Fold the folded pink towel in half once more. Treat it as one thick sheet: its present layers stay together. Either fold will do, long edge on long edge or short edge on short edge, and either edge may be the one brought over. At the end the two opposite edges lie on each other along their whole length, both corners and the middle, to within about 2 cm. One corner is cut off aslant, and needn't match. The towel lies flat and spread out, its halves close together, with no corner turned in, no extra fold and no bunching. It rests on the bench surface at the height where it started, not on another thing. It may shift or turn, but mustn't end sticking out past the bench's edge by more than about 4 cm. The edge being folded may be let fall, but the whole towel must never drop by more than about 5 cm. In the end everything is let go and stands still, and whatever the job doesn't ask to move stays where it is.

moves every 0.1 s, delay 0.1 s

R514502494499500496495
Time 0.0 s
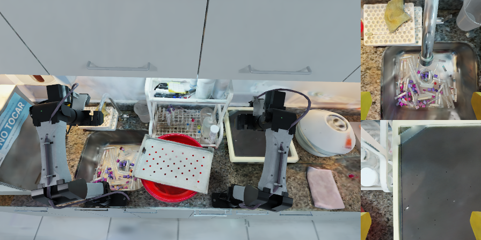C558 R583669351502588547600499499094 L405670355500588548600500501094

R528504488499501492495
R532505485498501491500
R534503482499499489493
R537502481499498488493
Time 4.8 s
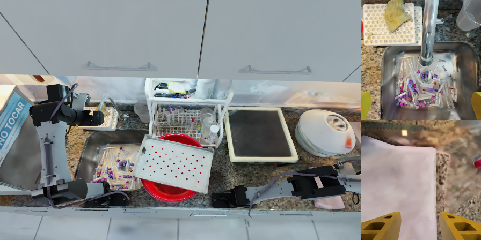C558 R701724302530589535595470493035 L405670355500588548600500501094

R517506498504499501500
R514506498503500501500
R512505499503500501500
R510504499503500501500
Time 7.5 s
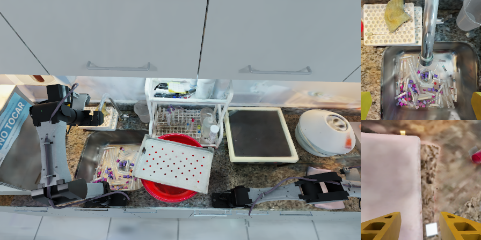C558 R710731299528588538596473492035 L405670355500588548600500501094

R500512496
R498513497
R497516496
R497517496
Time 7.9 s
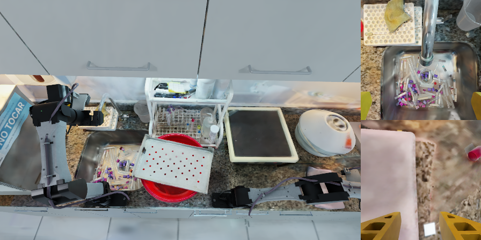C558 R711732298530588538595471491035 L405670355500588548600500501094

R497517496500501503500
R497517497
R498517499
R498516499
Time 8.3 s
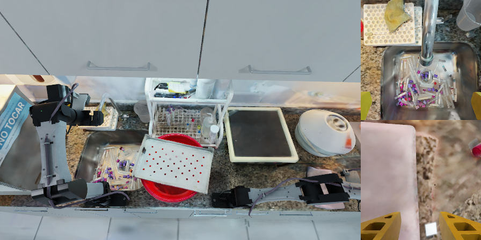C558 R712734297529588537596472491035 L405670355500588548600500501094

R498516499
R498517499
R497517499
R497517499
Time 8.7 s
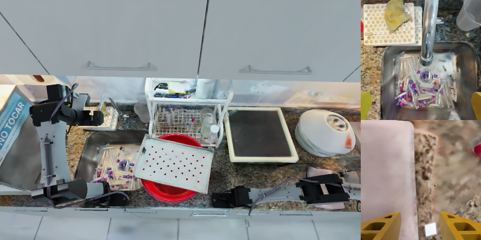C558 R712737297530588537595472491035 L405670355500588548600500501094

R497517499
R497516499
R497517499
R497518499
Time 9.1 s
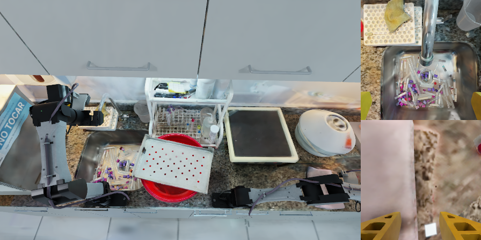C558 R713739297530588537596472491035 L405670355500588548600500501094

R498516499
R497517499
R498518498
R498517498
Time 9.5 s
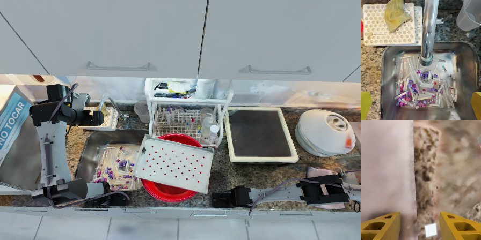C558 R714741297530588538595472490035 L405670355500588548600500501094

R498519498
R500500500500500500500
R500500500
hold
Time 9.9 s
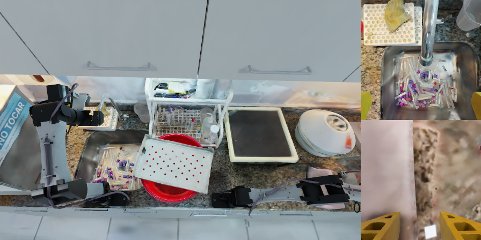C558 R714741298530587539595471490035 L405670355500588548600500501094

hold
R500502499500500500465
R499503500500500500465
R499502500500500500488
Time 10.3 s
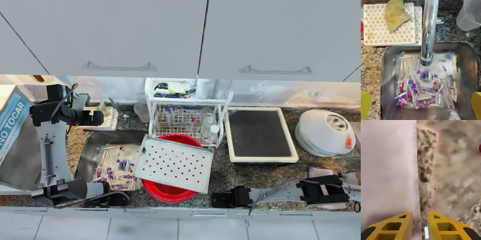C558 R714741298530587539595471490011 L405670355500588548600500501094

R499502499500500500491
R499502500500500500491
R499502500500500500491
R499502500
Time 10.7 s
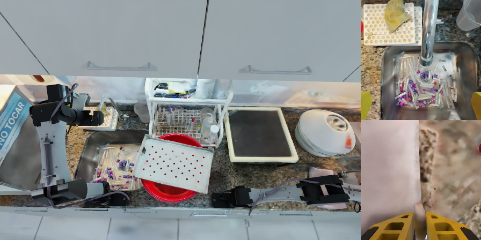C558 R714741298530587539595471490009 L405670355500588548600500501094

R498502500
R498501499
hold
hold
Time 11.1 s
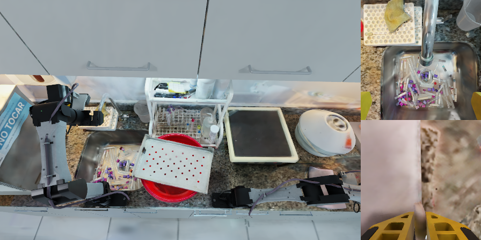C558 R714742298530587539595471490009 L405670355500588548600500501094

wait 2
R500498500
R500498500
R500498500
R500498500
R501498500
R500498500
R501498500
R500498500
R501498500
R500498500
R501498500
R500498500
R501498500
R501498500
R501498500
R501498500
R501498500
R501498500
R502495500499500497492
R502492500498500495492
R503487500498501490492
R503483499497501487492
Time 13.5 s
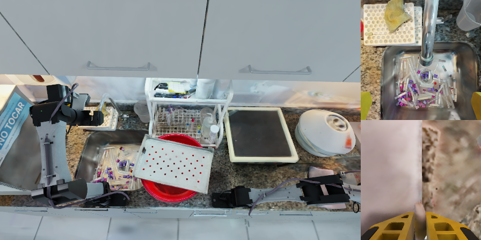C558 R714742297533586539594469490009 L405670355500588548600500501094

R502478499496501485492
R501475500496501484492
R498474500496501483492
R496475500496501484492
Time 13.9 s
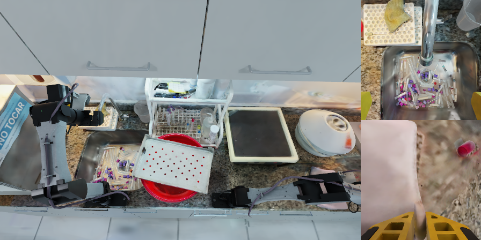C558 R715736297548580537587452490009 L405670355500588548600500501094

R492476501497501484492
R490476502497500483492
R485478503497500483492
R483479504496500483492
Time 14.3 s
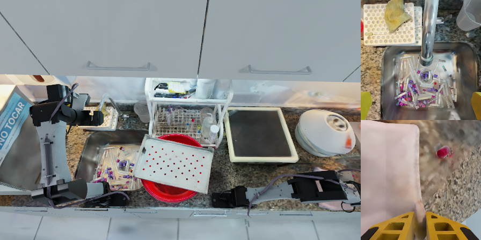C558 R713729296563570535576436490009 L405670355500588548600500501094

R480483505496500483492
R479485506496500482492
R479489506497500483492
R480491506497500483492
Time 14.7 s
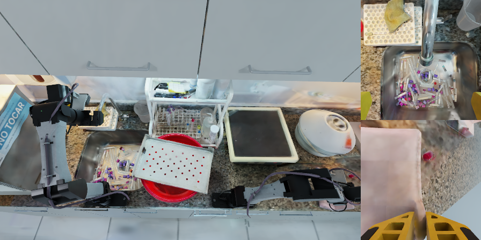C558 R707724296577555533560421492009 L405670355500588548600500501094

R475496506497501484492
R469499506497501485492
R464507507497501490492
R466512506497501494492
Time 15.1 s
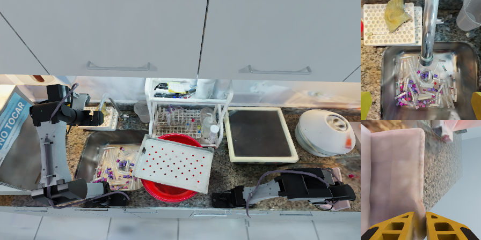C558 R698723297586540532544410494009 L405670355500588548600500501094

R476510505498501497492
R482511504498501499492
R486508504499501500492
R486509504
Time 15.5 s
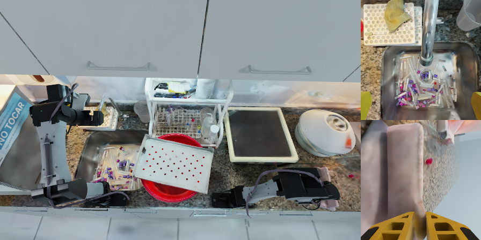C558 R690728298586539532543410495009 L405670355500588548600500501094

R488507504499501500492
R493504504
R494503504499501500492
R495503503499501500492
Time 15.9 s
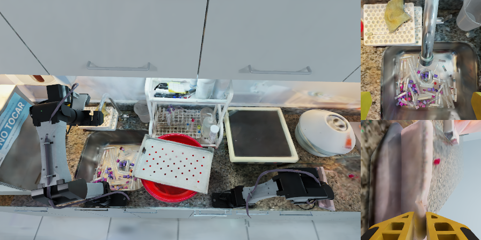C558 R686731299586540532544410495009 L405670355500588548600500501094

R493505503500501501492
R493505504500501501492
R493505504500501501492
R494504504
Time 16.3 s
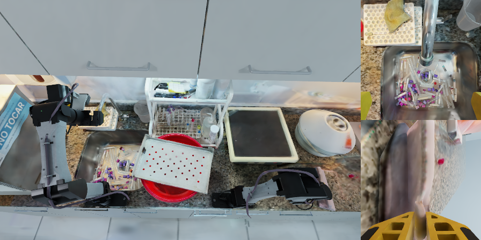C558 R684733299585542532546411495009 L405670355500588548600500501094

R496502503
R497501503
R498500503
R499500503
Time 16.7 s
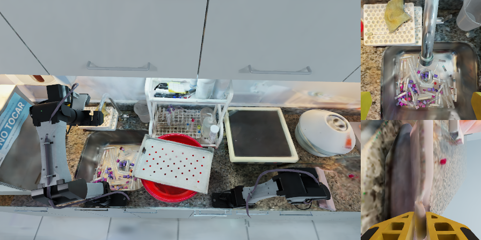C558 R683734299585542532546411495009 L405670355500588548600500501094

R499500503
R499500503
R499500503
hold
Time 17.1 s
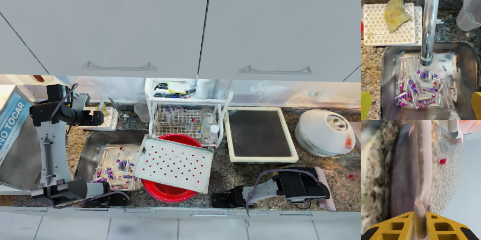C558 R683734299585542531546411495009 L405670355500588548600500501094

hold
hold
hold
R496498500500499503516
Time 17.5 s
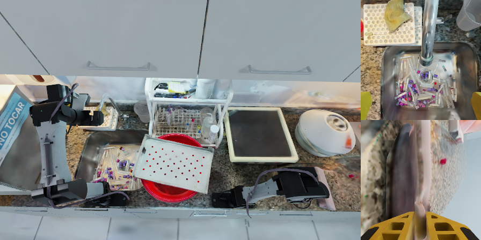C558 R683734300585542531546411495009 L405670355500588548600500501094

R493496501500499505516
R491489500501499507515
R491484499501500508500
R493479498501500509508
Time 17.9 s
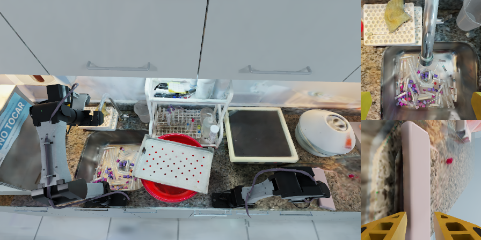C558 R680734300581550531553416495025 L405670355500588548600500501094

R497474497501500509507
R505467496501500508510
R509465494501500508507
R513465493501500509511
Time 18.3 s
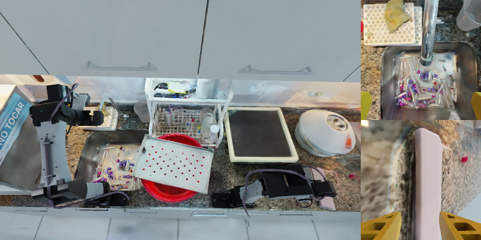C558 R675730299571564530568427495037 L405670355500588548600500501094

R515466491502501510508
R518465490502502511513
R520465490501502512509
R522470490501502512511
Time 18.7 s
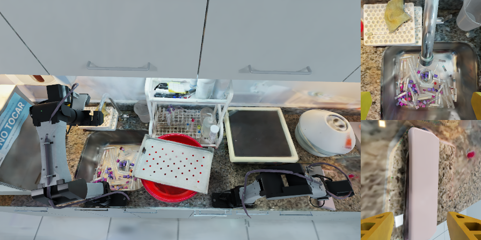C558 R676721297559576529580440494052 L405670355500588548600500501094

R522479489501503512507
R516490491501502508500
R512496493501501503500
R507500494
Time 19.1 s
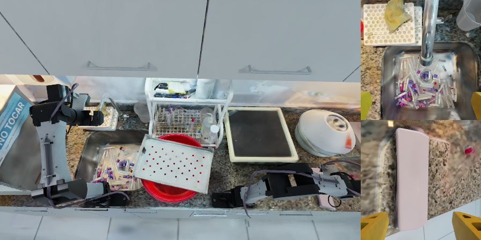C558 R681714296551582528586449493060 L405670355500588548600500501094

R505502494
R505502494
R505502495
R504502496
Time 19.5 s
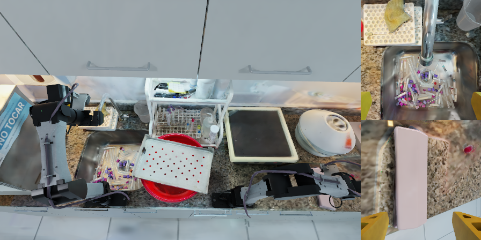C558 R681714295550582527586450492060 L405670355500588548600500501094

R502500499
R501499501
R501499502
hold
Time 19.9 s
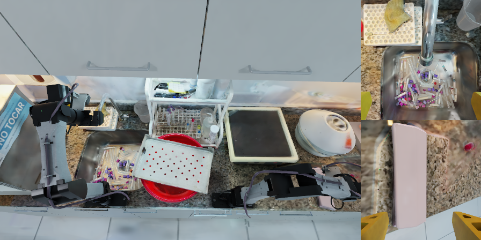C558 R682714294550582527586450491060 L405670355500588548600500501094

hold
hold
hold
hold
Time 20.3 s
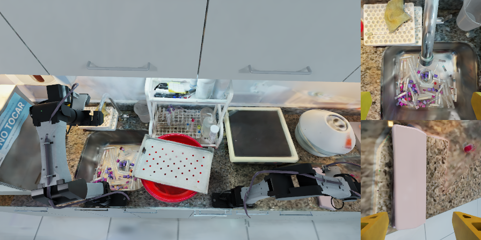C558 R682714294550582528586450492060 L405670355500588548600500501094

hold
hold
hold
hold
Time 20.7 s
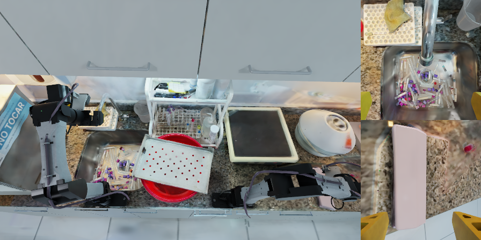C558 R682714294550582528586450492060 L405670355500588548600500501094

hold
hold
hold
hold
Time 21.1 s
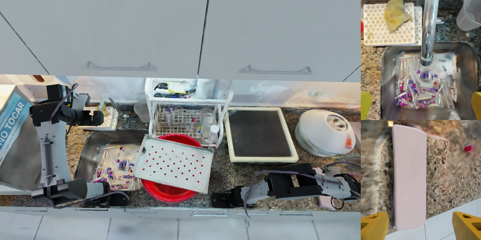C558 R682714294550582528587451492060 L405670355500588548600500501094

hold
hold
hold
hold
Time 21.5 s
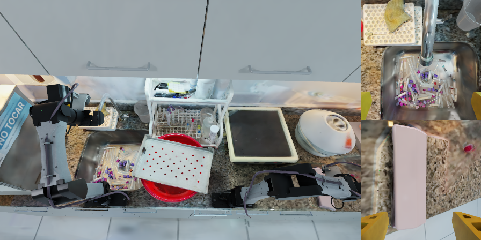C558 R682714294550582528587451492060 L405670355500588548600500501094

done
